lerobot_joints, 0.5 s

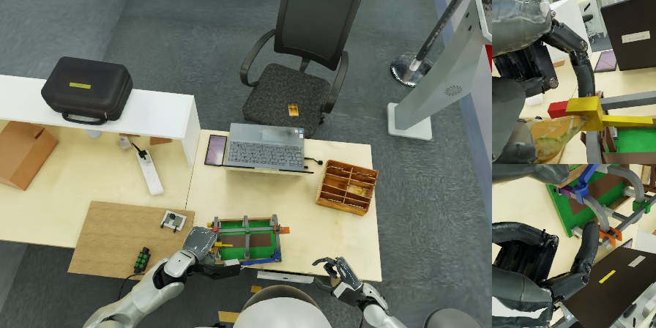R joints 2 -49 29 -117 -4 -9 -15, 257 -182 237, 4 95 -30, 92 9 39, 37, tips 26 106 128, 18 149 137, 2 107 74, -19 110 78, -39 109 74. L joints -24 30 -39 -127 -35 -33 39, 335 138 212, 15 -22 -96, -98 12 -18, 14, tips 56 -118 110, 56 -139 128, 28 -105 68, 7 -114 72, -12 -119 68. Camera 74 43 1320, 46 1 -89, 5 -100 1
{"right_j1.pos": 2.3, "right_j2.pos": -49.2, "right_j3.pos": 28.9, "right_j4.pos": -117.1, "right_j5.pos": -3.9, "right_j6.pos": -9.4, "right_j7.pos": -15.2, "right_grip.pos": 40, "right_thumb_x.pos": 26.0, "right_thumb_y.pos": 106.1, "right_thumb_z.pos": 127.6, "right_index_x.pos": 18.2, "right_index_y.pos": 149.1, "right_index_z.pos": 136.6, "right_middle_x.pos": 2.0, "right_middle_y.pos": 107.1, "right_middle_z.pos": 74.0, "right_ring_x.pos": -19.5, "right_ring_y.pos": 110.0, "right_ring_z.pos": 77.8, "right_little_x.pos": -39.5, "right_little_y.pos": 108.6, "right_little_z.pos": 74.2, "left_j1.pos": -23.6, "left_j2.pos": 29.5, "left_j3.pos": -39.5, "left_j4.pos": -127.3, "left_j5.pos": -35.0, "left_j6.pos": -32.6, "left_j7.pos": 38.6, "left_grip.pos": 14, "left_thumb_x.pos": 55.6, "left_thumb_y.pos": -117.6, "left_thumb_z.pos": 110.5, "left_index_x.pos": 55.7, "left_index_y.pos": -138.7, "left_index_z.pos": 127.5, "left_middle_x.pos": 28.4, "left_middle_y.pos": -105.2, "left_middle_z.pos": 67.6, "left_ring_x.pos": 7.3, "left_ring_y.pos": -114.3, "left_ring_z.pos": 72.1, "left_little_x.pos": -12.4, "left_little_y.pos": -119.5, "left_little_z.pos": 68.2}

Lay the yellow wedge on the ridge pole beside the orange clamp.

{"right_j1.pos": 2.3, "right_j2.pos": -49.2, "right_j3.pos": 28.9, "right_j4.pos": -117.1, "right_j5.pos": -3.9, "right_j6.pos": -9.4, "right_j7.pos": -15.2, "right_grip.pos": 44, "right_thumb_x.pos": 26.2, "right_thumb_y.pos": 106.8, "right_thumb_z.pos": 127.2, "right_index_x.pos": 18.2, "right_index_y.pos": 148.6, "right_index_z.pos": 136.5, "right_middle_x.pos": 2.0, "right_middle_y.pos": 107.1, "right_middle_z.pos": 74.0, "right_ring_x.pos": -19.5, "right_ring_y.pos": 110.0, "right_ring_z.pos": 77.7, "right_little_x.pos": -39.5, "right_little_y.pos": 108.6, "right_little_z.pos": 74.2, "left_j1.pos": -26.5, "left_j2.pos": 5.7, "left_j3.pos": -36.5, "left_j4.pos": -117.8, "left_j5.pos": -45.8, "left_j6.pos": -45.5, "left_j7.pos": 39.1, "left_grip.pos": 0, "left_thumb_x.pos": 55.6, "left_thumb_y.pos": -117.5, "left_thumb_z.pos": 110.6, "left_index_x.pos": 55.7, "left_index_y.pos": -138.7, "left_index_z.pos": 127.5, "left_middle_x.pos": 28.4, "left_middle_y.pos": -105.2, "left_middle_z.pos": 67.6, "left_ring_x.pos": 7.3, "left_ring_y.pos": -114.3, "left_ring_z.pos": 71.9, "left_little_x.pos": -12.4, "left_little_y.pos": -119.5, "left_little_z.pos": 68.1}
